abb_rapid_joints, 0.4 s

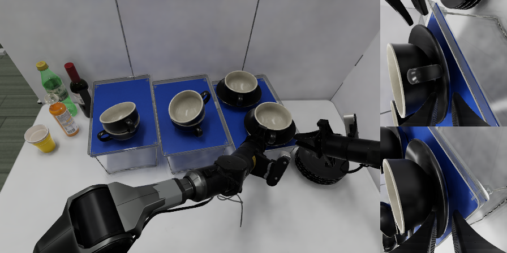R joints -23 98 -54 71 57 -28, 387 -297 174, 59 61 -53, -38 -37 -85, 15. L joints -60 125 -97 69 24 11, 372 -178 174, 69 -49 -53, -44 30 -85, 14. Camera 1 8 732, 61 0 -79, 0 -100 0
T_ROB_R: MoveAbsJ [-23.3,98.3,-54.3,71.3,56.7,-28.3], vmax, fine, tool0;
T_ROB_R: g_MoveTo 14.6;
T_ROB_L: MoveAbsJ [-60.0,124.6,-96.8,68.7,23.6,10.5], vmax, fine, tool0;
T_ROB_L: g_MoveTo 14.1;

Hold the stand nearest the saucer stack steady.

T_ROB_R: MoveAbsJ [-23.8,97.6,-54.5,70.3,57.6,-28.3], vmax, fine, tool0;
T_ROB_R: g_MoveTo 14.0;
T_ROB_L: MoveAbsJ [-60.0,123.7,-96.1,68.4,24.3,11.0], vmax, fine, tool0;
T_ROB_L: g_MoveTo 14.2;
